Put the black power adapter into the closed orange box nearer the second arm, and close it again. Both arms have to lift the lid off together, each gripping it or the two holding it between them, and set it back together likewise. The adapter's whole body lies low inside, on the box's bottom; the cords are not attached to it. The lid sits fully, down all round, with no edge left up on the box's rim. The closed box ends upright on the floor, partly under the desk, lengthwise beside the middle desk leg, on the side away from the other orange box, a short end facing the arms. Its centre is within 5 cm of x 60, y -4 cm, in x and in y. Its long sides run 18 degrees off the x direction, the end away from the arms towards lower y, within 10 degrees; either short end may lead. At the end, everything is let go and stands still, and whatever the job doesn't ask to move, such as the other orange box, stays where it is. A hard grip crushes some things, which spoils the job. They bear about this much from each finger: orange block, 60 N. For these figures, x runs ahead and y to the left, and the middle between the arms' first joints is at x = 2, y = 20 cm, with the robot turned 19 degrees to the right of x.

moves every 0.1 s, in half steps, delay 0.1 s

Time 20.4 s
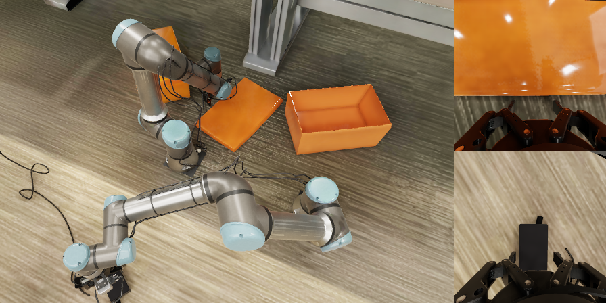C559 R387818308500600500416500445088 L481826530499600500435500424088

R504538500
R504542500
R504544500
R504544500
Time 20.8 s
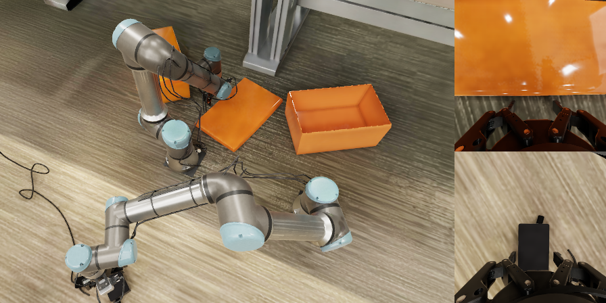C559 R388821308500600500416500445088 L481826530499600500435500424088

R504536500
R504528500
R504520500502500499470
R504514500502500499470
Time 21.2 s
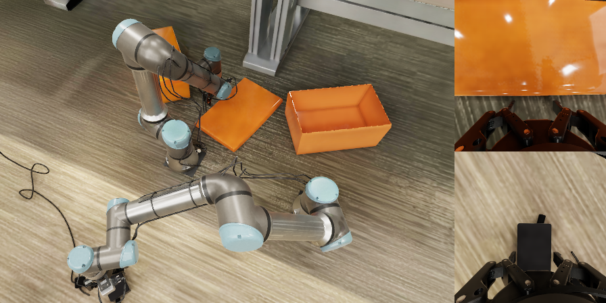C559 R388824308500600500416500445088 L481826530499600500435500424088

R502510499502500499470
R502506499
R502502499500500500478
R502502499500500500481
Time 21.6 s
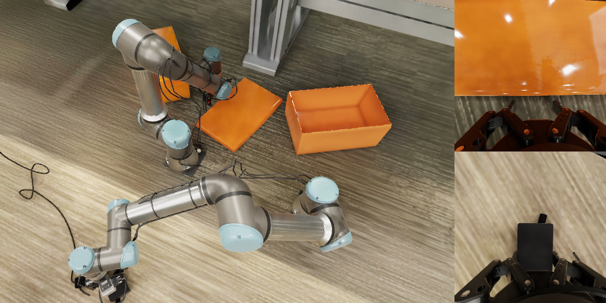C559 R388825308500600500416500445077 L481826530499600500435500424088

R502502499500500500481
R502486499499500498481
R500500500500500500490
hold
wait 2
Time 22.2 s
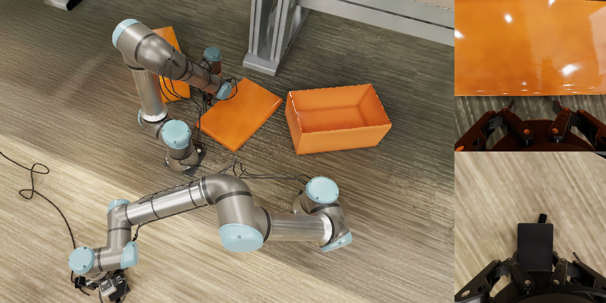C559 R388825308500600501416500445077 L481826530499600500435500424088

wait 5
R500486500
R500470500
R503440501
R503410501
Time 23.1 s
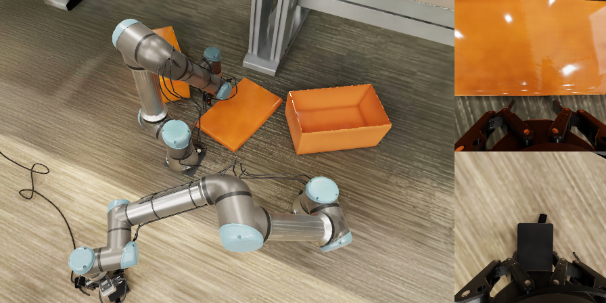C559 R388825308500600501416500445077 L481826530499600500435500424088

R511370511
R521342520
R546340542499498503490
R567344562499496503490
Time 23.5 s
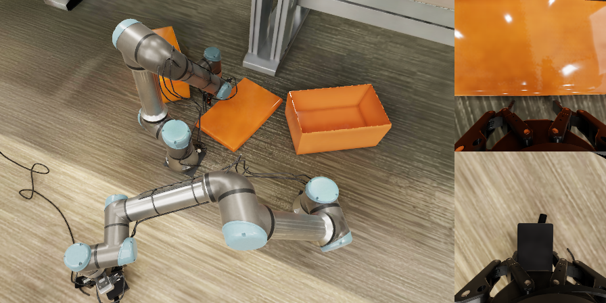C559 R390814309500600501416501445077 L481826530499600500435500424088

R561384554
R555416548
R545444538500496500490
R539460534
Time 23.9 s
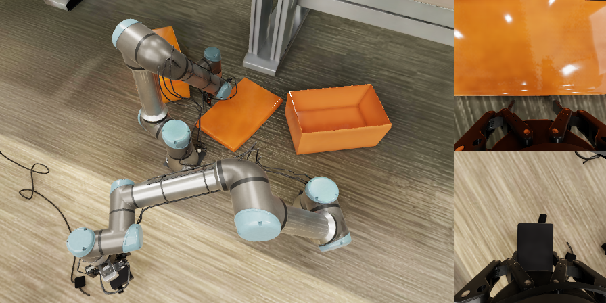C559 R397800315500600501417500444077 L481826530499600500435500424088

R536468533500496500490
R536472533
R536472533499496503490
R536474533
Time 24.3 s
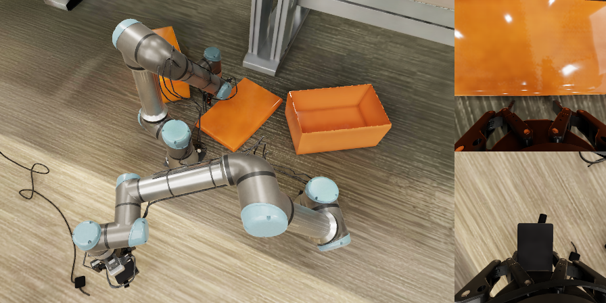C559 R401797319501600501418501443077 L481826530499600500435500424088

R536474533499496503490
R536476533
R536476531499494503490
R536478531
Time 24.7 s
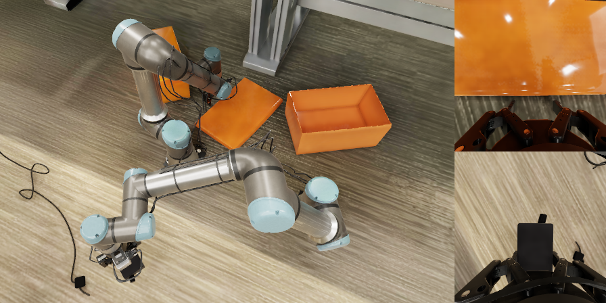C559 R406795323500600501419501442077 L481826530499600500435500424088

R536478531
R536478533500494500490
R536478533
R536480533
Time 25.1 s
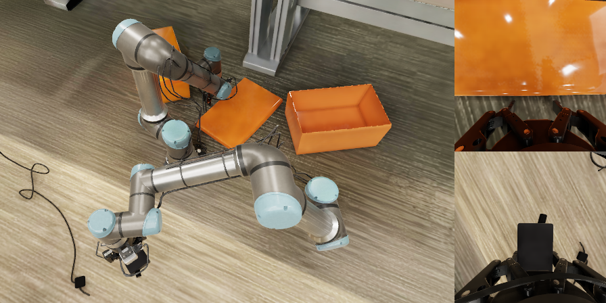C559 R410794326500600501420501440077 L481826530499600500435500424088

R536480533499496503490
R536480533499496503490
R536480533499494503490
R536480533499494503490
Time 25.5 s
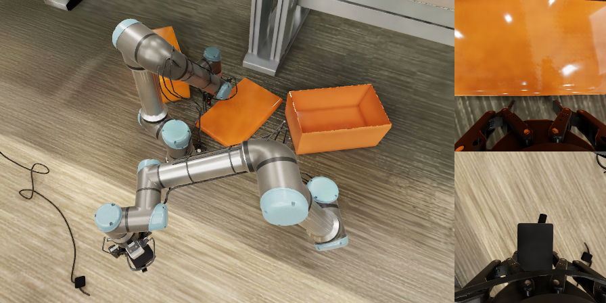C559 R415793330500600501421501438077 L481826530499600500435500424088

R536480533500494500490
R536480533
R536480533500494500490
R536480533
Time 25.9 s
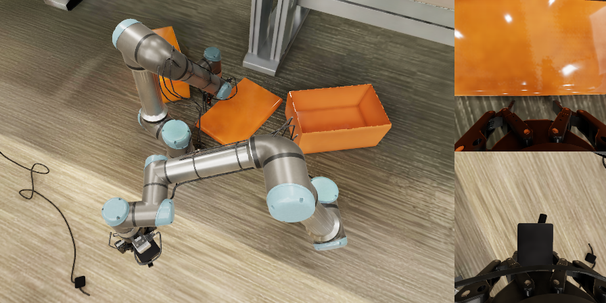C559 R419792334500600501423501437077 L481826530499600500435500424088

R536480531499494503490
R536480531
R536480531499494503490
R536480533
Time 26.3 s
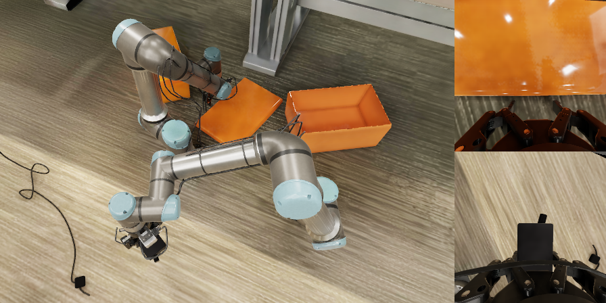C559 R424791338500600501424501435077 L481826530499600500435500424088

R538480532501494502490
R538482532501494502490
R538482532501494502490
R536482533500494500490
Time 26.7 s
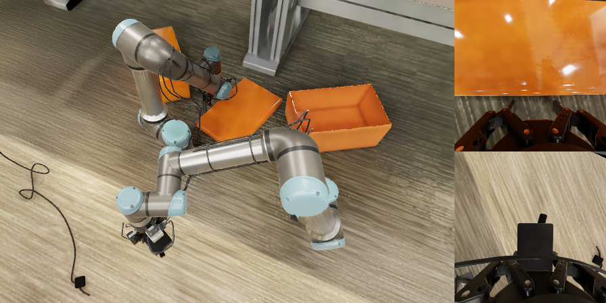C559 R429790341500600501426501433077 L481826530499600500435500424088

R536482533
R536482533498494501490
R536482533498494501490
R536482533499494503490
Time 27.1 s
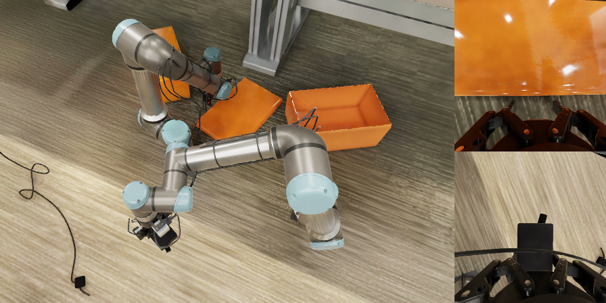C559 R433789345501600501427501431077 L481826530499600500435500424088

R536480531499494503490
R536482531499494503490
R537482531501494502490
R538482532501494502490
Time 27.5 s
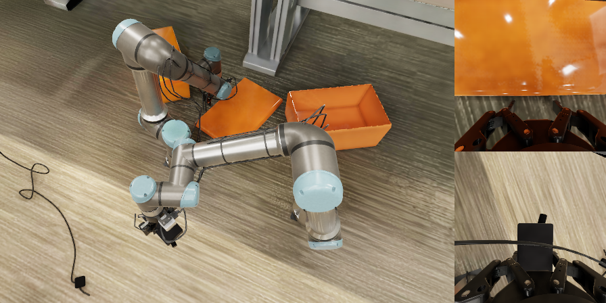C559 R437788349500600500429500429077 L481826530499600500435500424088

R537482531500494500490
R536482533500494500490
R536482533500494500490
R536482533498492501490
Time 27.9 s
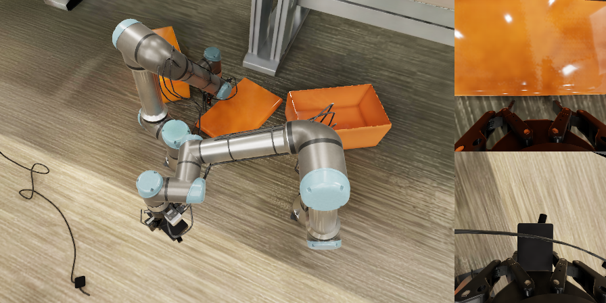C559 R442787353500600500431501428077 L481826530499600500435500424088

R538482532499492503490
R538482532499492503490
R538482532499494503490
R538484532501494502490
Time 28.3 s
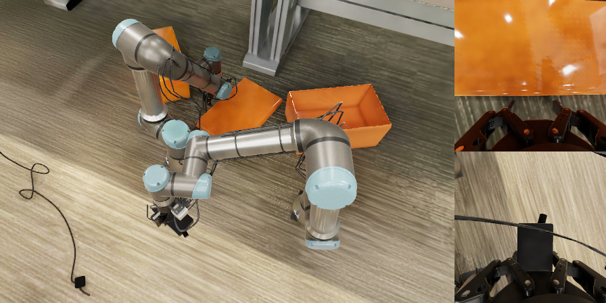C559 R447786356500600500433500425077 L481826530499600500435500424088

R536484531501494502490
R536484531500494500490
R536484533500494500490
R536484533500494500490
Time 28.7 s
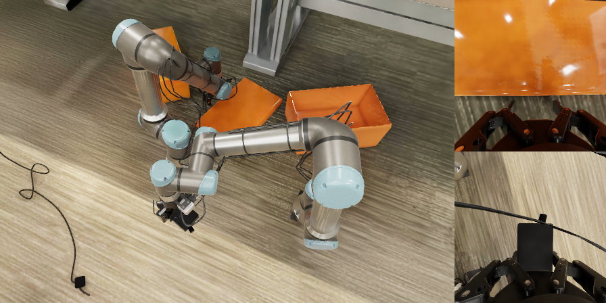C559 R451785360500600500435500424077 L481826530499600500435500424088

R538484532500492500490
R538484532501492502490
R538484532501492502490
R538484532499492503490
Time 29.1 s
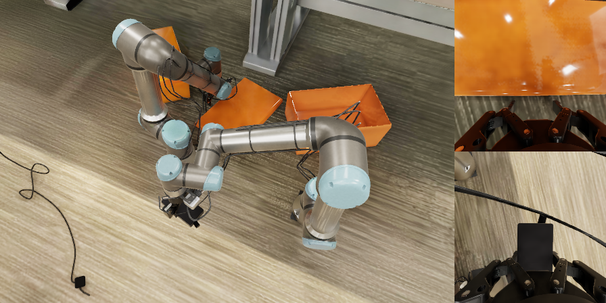C559 R455784364500600500438501422077 L481826530499600500435500424088

R538484532499494503490
R538484532498494501490
R537484531498494501490
R537484531500494500490
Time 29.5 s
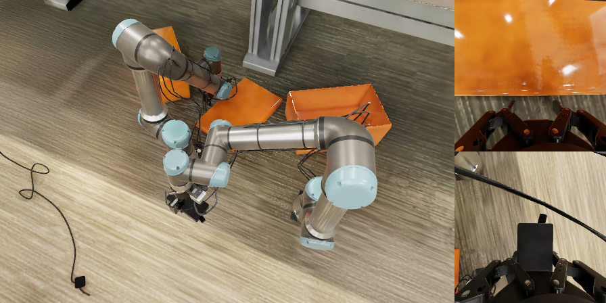C559 R460783368500600500440500420077 L481826530499600500435500424088

R537484531500492500490
R537484531501492502490
R538484532501492502490
R538484532501492502490
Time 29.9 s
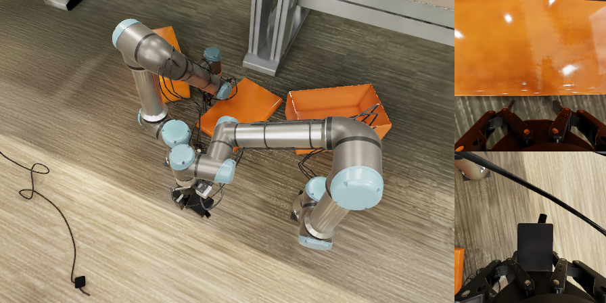C559 R465782371500600500442500418077 L481826530499600500435500424088

R538484532500492500490
R538484532500494500490
R538484532500494500490
R538484532500494500490
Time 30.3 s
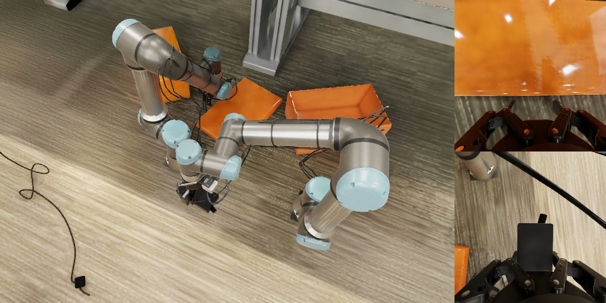C559 R469780375500600500445500417077 L481826530499600500435500424088

R538484532500492500490
R538486532501492502490
R538486532501492502490
R538486532501492502490
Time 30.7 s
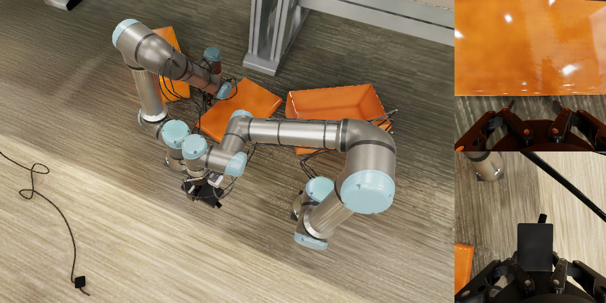C559 R474779379500600500447500415077 L481826530499600500435500424088

R538486532500492500490
R538486532500492500490
R540486532498492501490
R540486532498494501490
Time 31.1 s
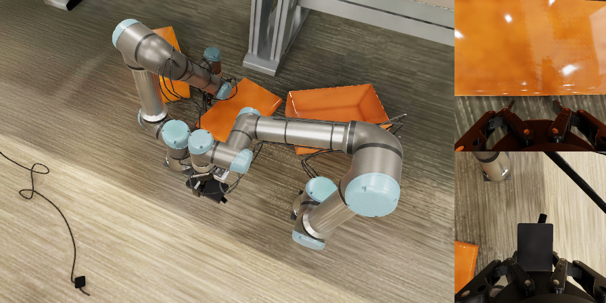C559 R478778383500600500450500413077 L481826530499600500435500424088

R540486532499494503490
R537486531501494502490
R537486531501492502490
R537486531500492500490
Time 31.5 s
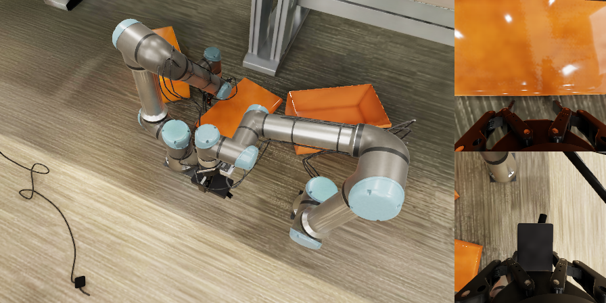C559 R483777386500600500453500412077 L481826530499600500435500424088

R537486531500492500490
R538486532500492500490
R538488532500492500490
R540488532501492502490
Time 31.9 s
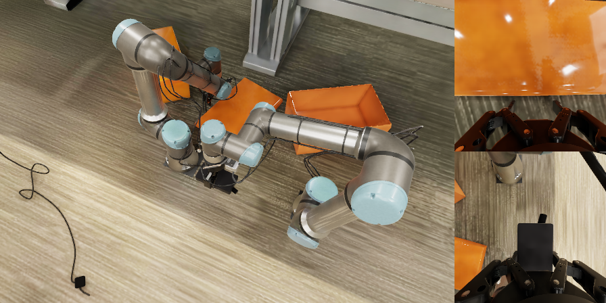C559 R487776390500600500456500410077 L481826530499600500435500424088

R540488532501492502490
R540488532501494502490
R540488532500494500490
R538488532500494500490
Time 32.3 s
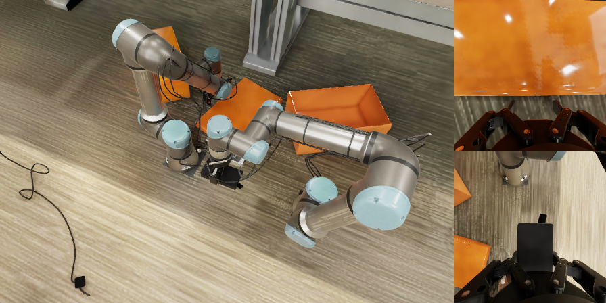C559 R492776394500600500459500409077 L481826530499600500435500424088

R537488531500492500490
R537488531500492500490
R537488531500492500490
R540488532501492502490
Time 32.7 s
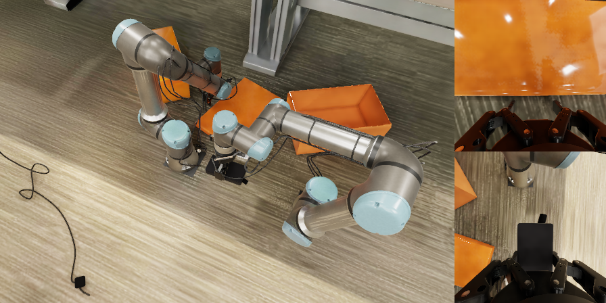C559 R496775398500600500461500408077 L481826530499600500435500424088

R540488532501492502490
R540490532501492502490
R540490532500492500490
R537490531500492500490
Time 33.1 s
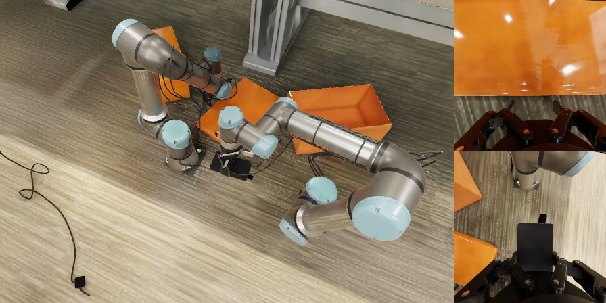C559 R501774401500600500465500407077 L481826530499600500435500424088

R537490531500494500490
R537490531500494500490
R537490531501494502490
R540490532501492502490
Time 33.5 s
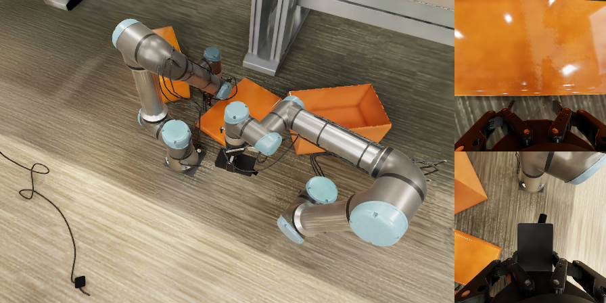C559 R505773405500600500467500406077 L481826530499600500435500424088

R540490532501492502490
R540490532500492500490
R539490530500492500490
R537490531500492500490
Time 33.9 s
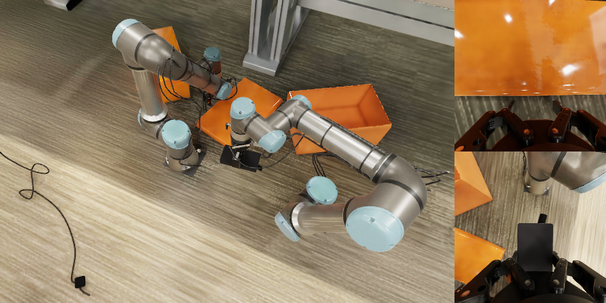C559 R510773409500600500470500405077 L481826530499600500435500424088

R537490531500494500490
R537490531500494500490
R540492532501494502490
R540492532501494502490
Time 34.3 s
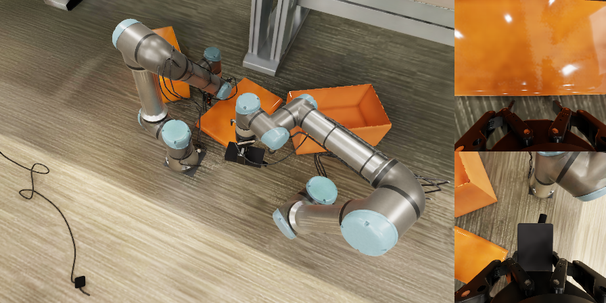C559 R514772413501600500473500404077 L481826530499600500435500424088

R540492532501492502490
R537492531500492500490
R537492531500492500490
R537492531500492500490
